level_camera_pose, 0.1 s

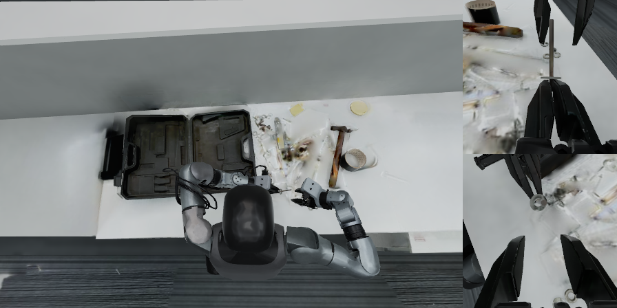R 233 924 157, -68 70 22, 48 20 85, 35. L 168 941 178, 93 33 -17, -17 -1 -99, 3. Camera 1022, -1 94 33, 100 1 0
R558731289432570522548520585035 L542735294593533483483499401003

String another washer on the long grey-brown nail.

R570737288448584515542510590035 L542735294593533483483499402000
